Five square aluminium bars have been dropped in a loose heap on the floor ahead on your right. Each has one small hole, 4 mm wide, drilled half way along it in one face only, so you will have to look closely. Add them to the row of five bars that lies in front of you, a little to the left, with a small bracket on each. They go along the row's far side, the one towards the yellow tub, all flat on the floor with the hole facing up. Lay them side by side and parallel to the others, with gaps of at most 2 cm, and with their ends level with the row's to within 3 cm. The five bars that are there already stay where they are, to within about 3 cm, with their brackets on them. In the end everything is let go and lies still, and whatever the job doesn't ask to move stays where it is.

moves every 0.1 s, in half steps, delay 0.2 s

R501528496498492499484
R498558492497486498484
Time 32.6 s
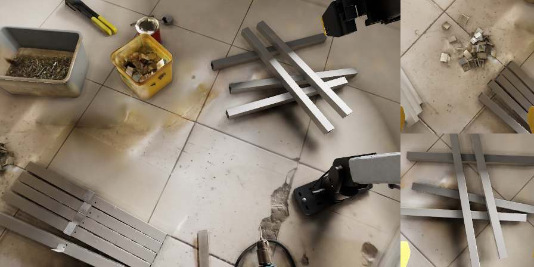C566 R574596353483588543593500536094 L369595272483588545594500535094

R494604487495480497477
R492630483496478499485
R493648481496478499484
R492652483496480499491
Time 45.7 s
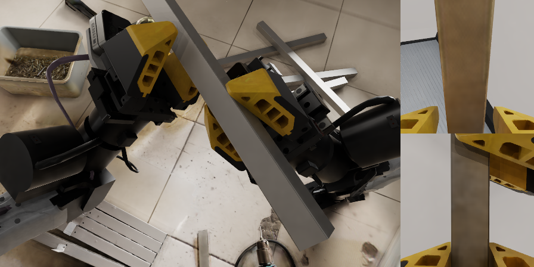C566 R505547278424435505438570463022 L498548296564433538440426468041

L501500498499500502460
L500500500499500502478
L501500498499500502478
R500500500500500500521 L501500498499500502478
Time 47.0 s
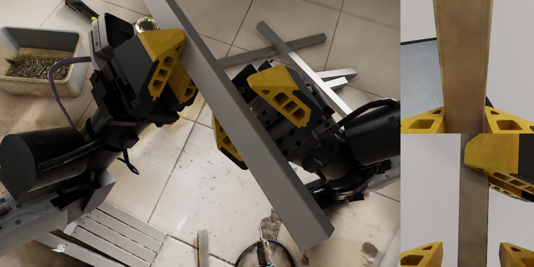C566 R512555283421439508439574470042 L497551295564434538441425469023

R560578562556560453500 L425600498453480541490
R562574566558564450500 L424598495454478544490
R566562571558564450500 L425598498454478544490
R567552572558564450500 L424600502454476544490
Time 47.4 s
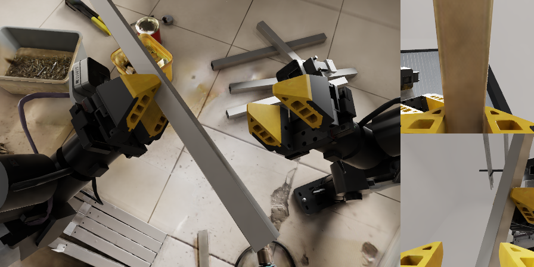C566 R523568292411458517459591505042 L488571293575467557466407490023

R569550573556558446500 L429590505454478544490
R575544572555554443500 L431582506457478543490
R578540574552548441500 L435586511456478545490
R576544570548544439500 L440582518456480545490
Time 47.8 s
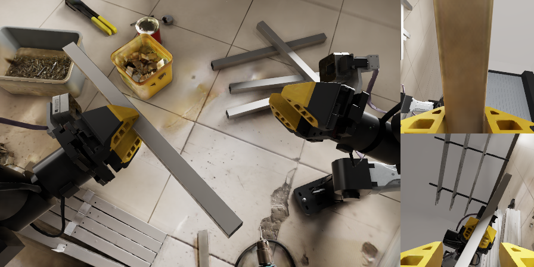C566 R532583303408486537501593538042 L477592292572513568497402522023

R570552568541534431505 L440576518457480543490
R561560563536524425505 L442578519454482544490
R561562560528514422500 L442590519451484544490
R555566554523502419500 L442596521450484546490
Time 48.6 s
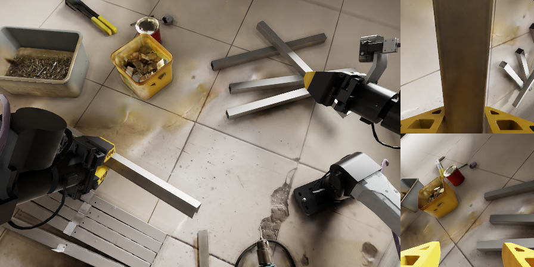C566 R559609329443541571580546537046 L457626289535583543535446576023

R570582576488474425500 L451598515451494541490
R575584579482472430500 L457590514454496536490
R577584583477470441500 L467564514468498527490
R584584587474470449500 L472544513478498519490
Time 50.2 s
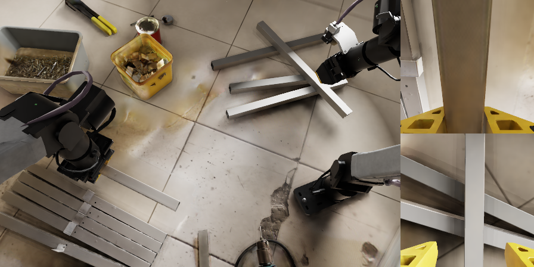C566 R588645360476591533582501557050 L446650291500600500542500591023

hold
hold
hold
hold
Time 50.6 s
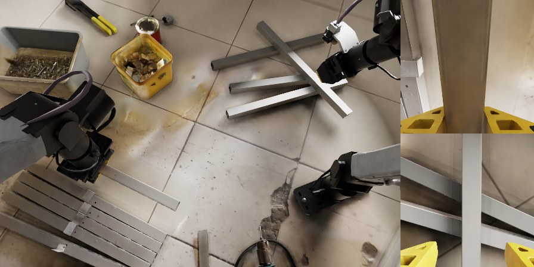C566 R589645360477592533583501556050 L445650291500600499542500591023

hold
R498518499 L502518494499502502490
R498534496499500502500 L503538488
R498562489 L501564481498504503490
R496588478491500503500 L496588473497504505490
R495590475491500503500 L493584474495502504490
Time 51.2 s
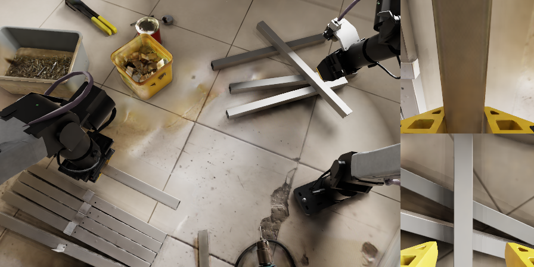C566 R590647363478590537583497556050 L446654291501600501542499591023

R494584477491500503500 L494572477495502504490
R492568476491500503500 L496554478495502504490
R493558474491500503500 L497546479
R493540474491498503491 L497534479
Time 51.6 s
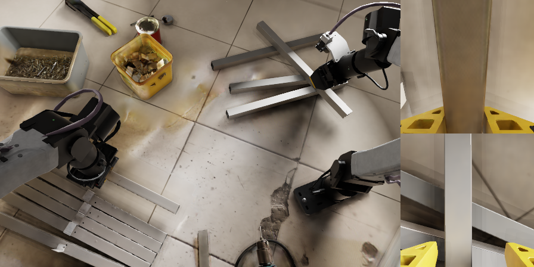C566 R590658364478590537583498556050 L445664291500600501542499591023

R492528476492500502491 L499526480
R492522476493500503495 L501518481
R492520476493500503500 L501516481
R492520476493498503500 L501516481
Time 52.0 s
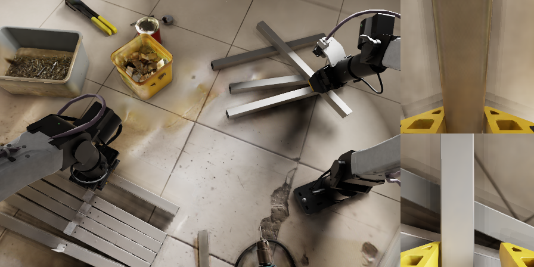C566 R590661363478590536583498555042 L445667290500600500542500591023

R493518478493498503500 L501516481
R494514484 L500512486
R495506489 L500506493
R494504494 L500506493
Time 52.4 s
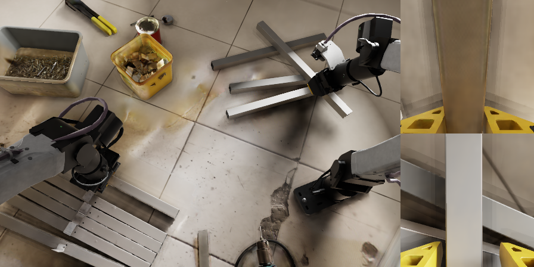C566 R590662361477591534583500555042 L445668289499600500543501590023

R497500498 L500506493
L500506493
L500506493
L500506493
L500506493
L500506493
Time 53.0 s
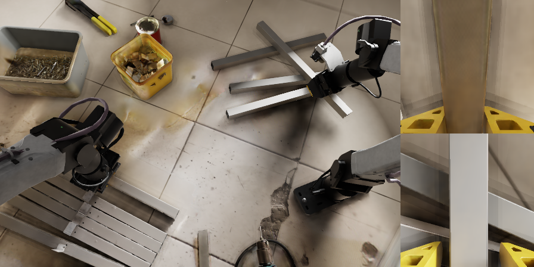C566 R589663360477591533583501556042 L445668289498600500543501590023

L500506493
L500506493
L500506493
R500500500500500500460 L500506493498500499514
R500502500500500500460 L500506493498500499509
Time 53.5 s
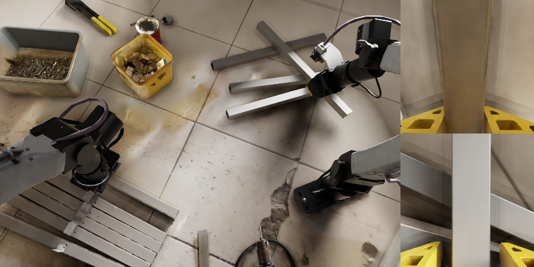C566 R589663360476591534583501556042 L445668289498600500543501590022

R500500500500500500480 L500506493498500499507
R500500500500502500479
R501470506503502499479 L504468505501500498500
R502438511508500498490 L506440509505500496500
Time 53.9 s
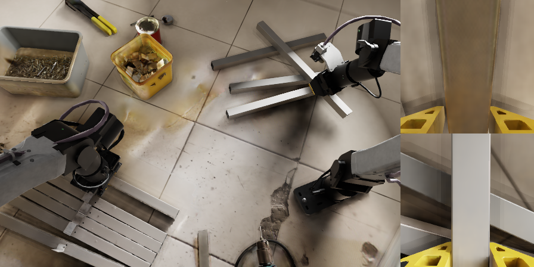C566 R589663360476591533583501556022 L445669288498600500543501590031

R493392510510500499490 L508402513508500496500
R486356517514500500490 L513370523513500492500
R460356495520502506490 L532340528527504477500
R431378463521506512490 L545332526538510465500
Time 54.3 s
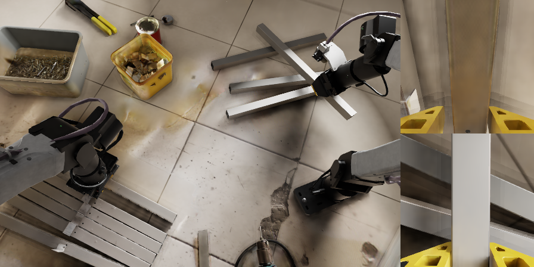C566 R588654356475593529583505556022 L443662286496600494543507590031

R404406428516508523490 L560340511547518455508
R391426415513510531490 L571352502553524446508
R390444402505514539490 L574358494557530444509
R389450399500516543490 L567368482553534446505
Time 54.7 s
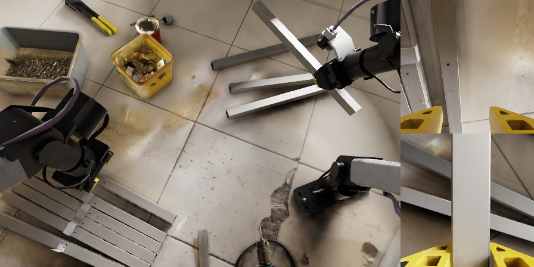C566 R575637347469587539581503558022 L451640289515597519546476585038

R390446402495516550490 L567370482553536449507
R389444404489516553490 L567372482552538451505
R393446404479516553490 L567374480553538454508
R395446408473518554490 L567376480554540455506
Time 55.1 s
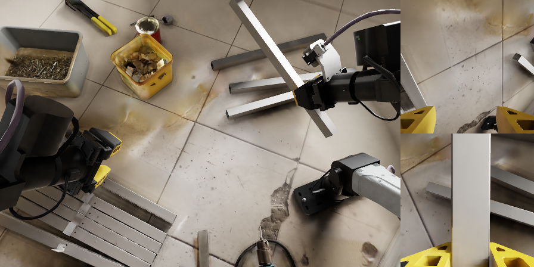C566 R555628328448576539576520561022 L462621289545578543546438564047

R399446410466520554490 L558390479549536463506
R402450413457520553490 L549404477544532470500
R403454418449520548490 L533428479533526479500
R401456422443516541490 L522444481524520485500
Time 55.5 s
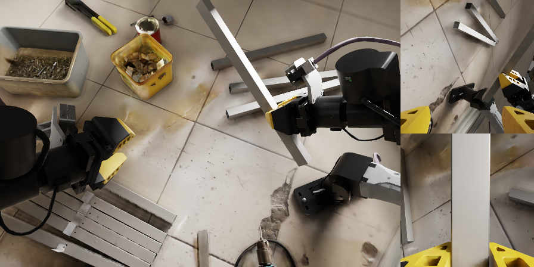C566 R535619309425562525561549562022 L473605289568551553537414536055

R396456421437510537490 L510458485516514491500
R394454417433504535490 L504464486512510493500
R404454424437500530490 L502466487511508495500
R415458429438496524490 L501466488511508495500
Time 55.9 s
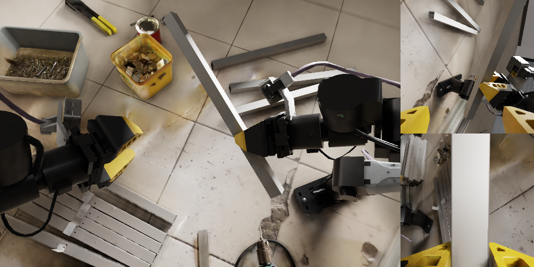C566 R516612293412547505544577546022 L476602289573545552535411529055

R439466447450496517490 L499466487511506495500
R459468458461494512490 L498468489511506495500
R478464476476498510490 L498472492508504496500
R487468484487500508490 L499484494504504498500
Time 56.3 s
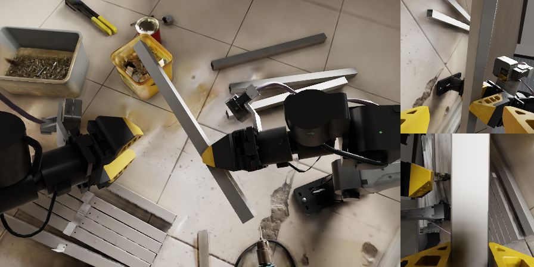C566 R505610284409540492537589525022 L476600288574543552534410526055

R491468492494500508490 L500494500
R491466496498502511490 L499496502
R491466499498502511490 L499496502
R491466499501502510490 L499496502
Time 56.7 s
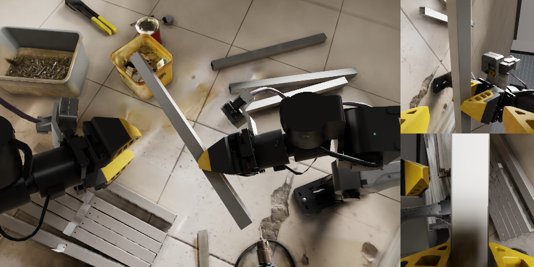C566 R504611282409540489538590520022 L476598287576541550534409523055

R494472498500502507490 L499496504
R493472500500502507490 L499496502
R495480504501502506490 L501496503
R497490505 L501496503
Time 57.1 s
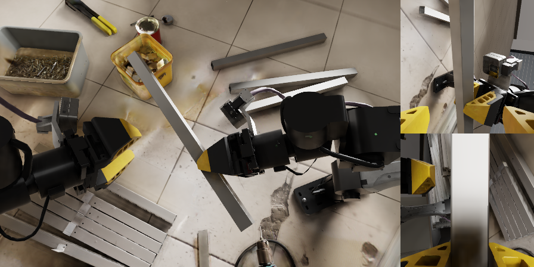C566 R503608281408538488535592520022 L476598287576541550534409523055

R499498504 L501496503
R499498504 L502496501
L502496501
L501496503
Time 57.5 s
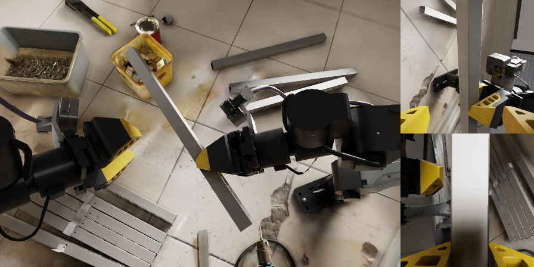C566 R503607282408537488534592519022 L476598287576541550534409523055

hold
hold
hold
hold
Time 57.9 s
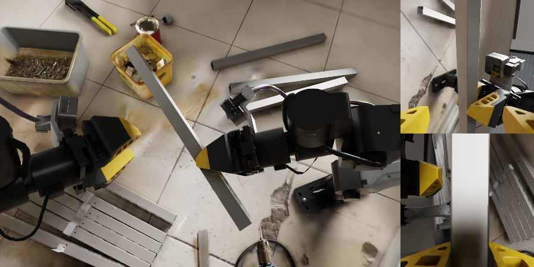C566 R503606282407536489534592519022 L476597287576540551533409523055

R505492503496502507490 L502492501504496493500
R511484505491502513490 L502484504510494485500
R513446499479502532490 L505464503521492468500
R516424491468500544490 L505464496525492459500
R518414488458500551490 L509470494525494452500
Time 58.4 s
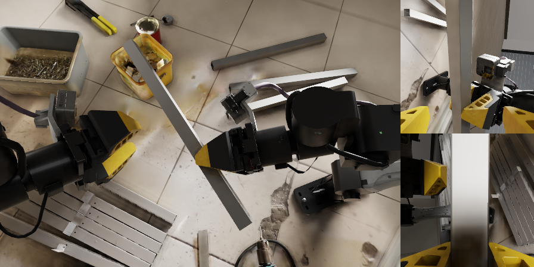C566 R503599282404525489523596517022 L478591289579527555524404514055

R517416485453498553490 L513478499522496450500
R508426484449496548490 L511480498520500448500
R498434484448496545490 L513480499518504447500
R497424491447496546490 L516480498518508447500
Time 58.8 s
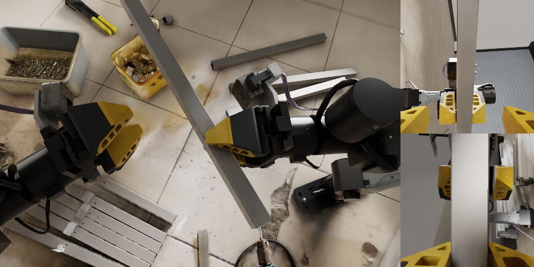C566 R505575280402481489481598498022 L480576288581484556489401487055

R497412493448498549490 L517476499517510446500
R497424498453498541490 L518484502513514451500
R497426501458498537490 L516490506512514457500
R499444504469500528490 L512492508507512468500
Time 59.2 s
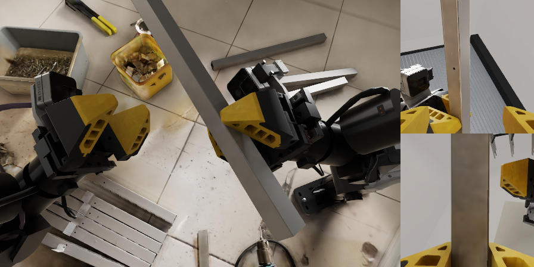C566 R505556277416446495449582475022 L482565287572446544456416468055

R499464502478500519490 L509484504504510476500
R497490501487498506490 L504488501500506486500
R496500499493498500490 L503496499498504492500
R498504496 L502502501496502495500
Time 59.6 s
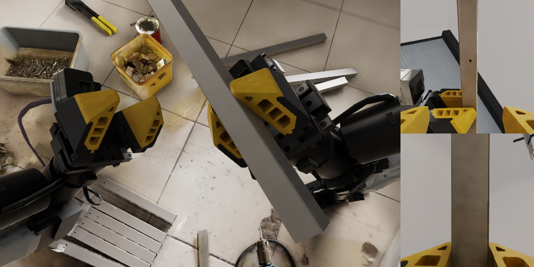C566 R506547278425435505437570466022 L484563288565434537443425466055

R497504493 L502504501
R498504492
R498504492500494500490
R498504492 L501504503
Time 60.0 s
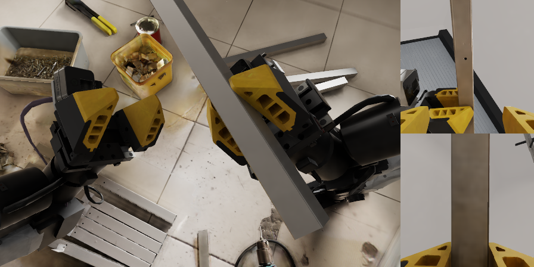C566 R506547279425435507437569465022 L484563288565433536442426466055

R497504493
R497504493
R499502494
R499502494
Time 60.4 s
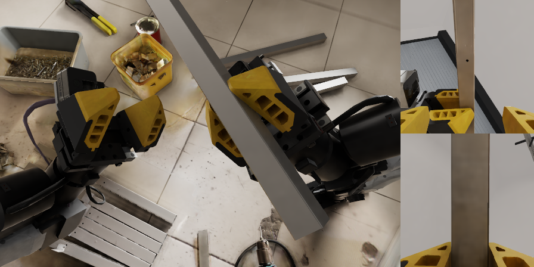C566 R505548279424435507437569464022 L484563288564433537441426467055

R501502496
hold
hold
hold
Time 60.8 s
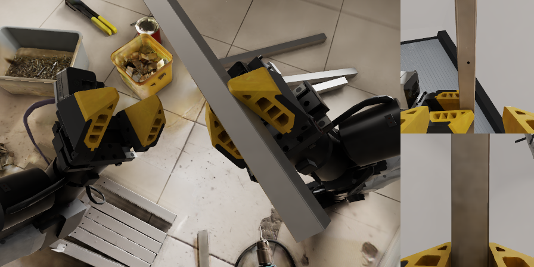C566 R505547278425435505438569463022 L484563288564433537441426467055

hold
hold
L513490506499500502508
L526478515498498503508
L540458522499498502506
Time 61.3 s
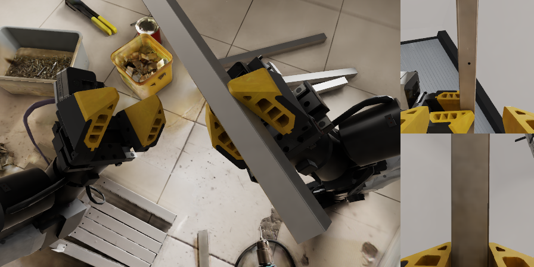C566 R505547278425434505438569463022 L485563288564433537441426467059

L545444526
L547440527
L544444527
L538454523
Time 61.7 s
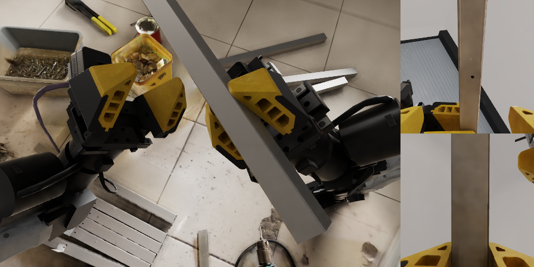C566 R505547278425434505438569463022 L493555292565434538441425469065

L530462520
L518480512502498501475
L510490507502498501475
L505498503501498503488
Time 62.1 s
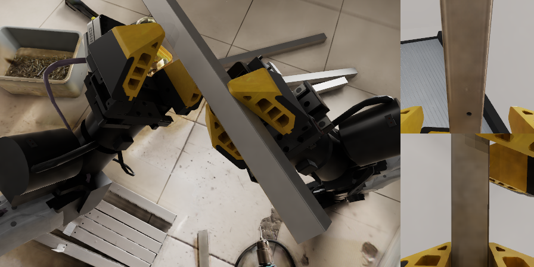C566 R505547278425434505438569463022 L498548296564433537441426469053

L505500503
L503500502
L503498502
hold
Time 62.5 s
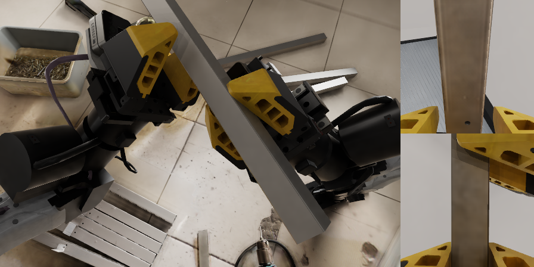C566 R505548278424435505438569463022 L498548296565433537441425469040

hold
hold
hold
hold
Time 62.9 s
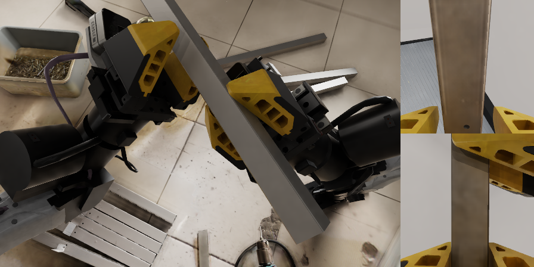C566 R505548278424435505438569463022 L499548296565434538442425468041

L500500500500500500460
L500500500500500500460
L500500500500500500477
L500500500500500500477
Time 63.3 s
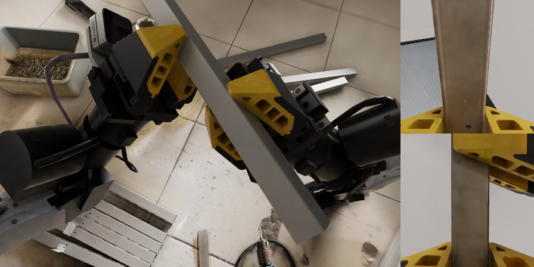C566 R505548278424435505438569463022 L499548296565434538442425468023

R500498500500500500521 L500500500500500500477
R499498502500500500521
R500498500500500500517
hold
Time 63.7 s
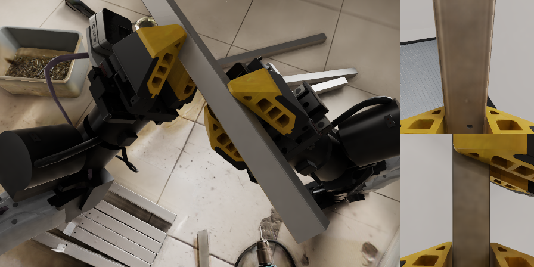C566 R505548278424435505438569463041 L499548296565434538442425468022

R517518511501502498500
R532536521
R547572538503508485500 L476510493
R549596552503512471500 L454522486500498500490
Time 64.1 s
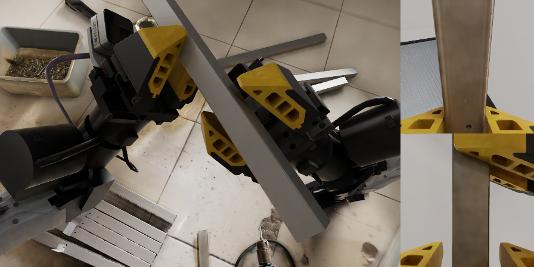C566 R508550279424435504438570464042 L499548296565434538442425468022

R546606564500520454500 L439568490482492517490
R541600568496524445500 L430594497463484533490
R545582573492530444500 L422594498454480539490
R549568578489534445500 L420586497456478540490
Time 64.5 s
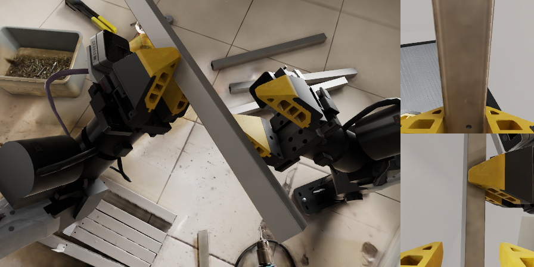C566 R515568288410458511457585471042 L495562297571449547453414478022

R552564583486538445500 L421588500455478542490
R555556587483540446500 L423596506454476544490
R550562587480542443500 L427586509457478543490
R543572584477540441500 L430576511458478541490
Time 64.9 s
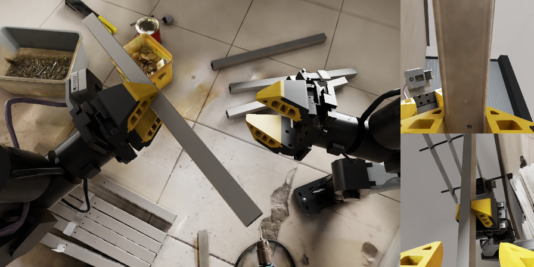C566 R523587299404500528492596472042 L485581297575490565483402505022

R541574583475540440505 L434578516457480543490
R541580583474540439505 L441574520458480541490
R541580578470538441500 L441570523459482543490
R541578576469536443500 L444582525456482545490
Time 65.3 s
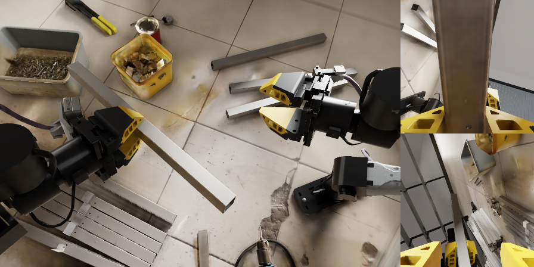C566 R530602311418537544520590461045 L476601297567532567509407535022

R539580574464536442500 L443594527452484547490
R539582574464536442500 L443594527453484545490
R539582574461534443500 L446594526451488544490
R541582576460534444500 L448596523450490546490
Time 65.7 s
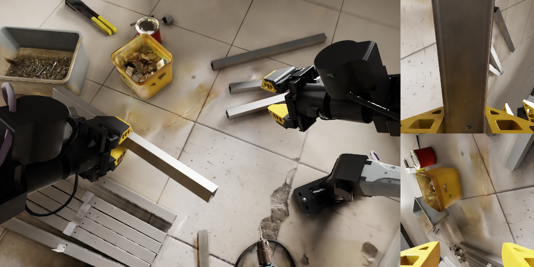C566 R538619323450573546540567438046 L467618297547570554530430564022

R540582577459534446500 L449600522448492545490
R540586577456536447500 L449602522448492545490
R535576574459532453505 L452592521452494540490
R533572570463530458505 L457584522457496536490
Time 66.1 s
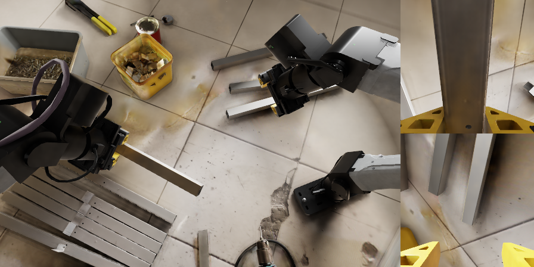C566 R545639336493597525543526414046 L458638298518596522543473586022

R526548554475524469500 L466558518471496526490
R523530542484518477500 L473540515482496517490
R515508527494512487500 L479516510493496510490
R512498522501510491500 L482504509498498506490
